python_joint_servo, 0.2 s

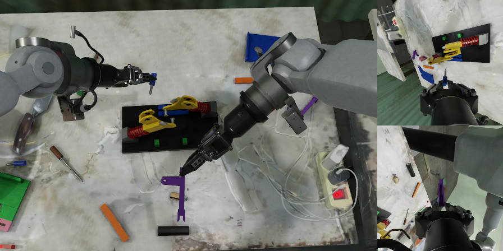R joints 57 58 -122 95 -69 21 70, 308 -7 244, -53 75 -40, -55 5 83, 18. L joints 137 44 -83 -93 35 -26 1, 556 60 161, 28 -65 -71, 20 76 -62, 12. Camera 119 -7 996, 35 -2 -94, -5 -100 0
right.servo_j([0.988, 1.019, -2.128, 1.655, -1.200, 0.369, 1.219])
right.gripper.move(0.018)
left.servo_j([2.386, 0.762, -1.450, -1.631, 0.611, -0.459, 0.015])
left.gripper.move(0.012)

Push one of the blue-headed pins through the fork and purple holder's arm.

right.servo_j([0.987, 1.018, -2.126, 1.655, -1.201, 0.370, 1.218])
right.gripper.move(0.000)
left.servo_j([2.402, 0.636, -1.433, -1.674, 0.526, -0.487, -0.026])
left.gripper.move(0.000)
